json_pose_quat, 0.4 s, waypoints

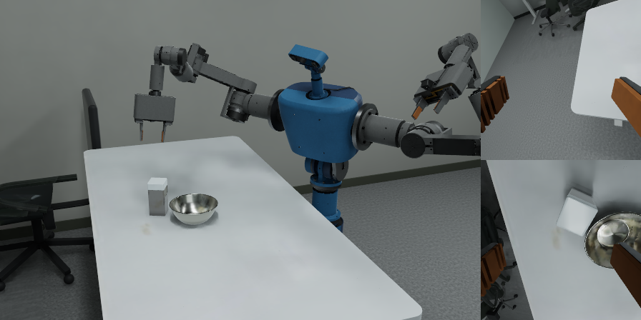R 542 -396 279, 19 1 -98, -82 55 -15, 68. L 339 481 481, 85 -3 -53, -30 -85 -43, 68. Base. Head -14 45. Camera 1665 950 826, -72 -60 -34, -64 77 0
{"right": {"position": [0.542, -0.396, 0.279], "rotation": [0.087, -0.474, 0.875, -0.039], "gripper": 0.068}, "left": {"position": [0.339, 0.481, 0.481], "rotation": [0.121, -0.840, 0.246, -0.468], "gripper": 0.068}, "base": [0.000, 0.000, 0.000], "head": [-0.243, 0.786]}

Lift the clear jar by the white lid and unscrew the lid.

{"right": {"position": [0.558, -0.366, 0.150], "rotation": [-0.001, -0.314, 0.949, 0.001]}, "left": {"rotation": [0.120, -0.841, 0.246, -0.467]}, "head": [-0.242, 0.785]}
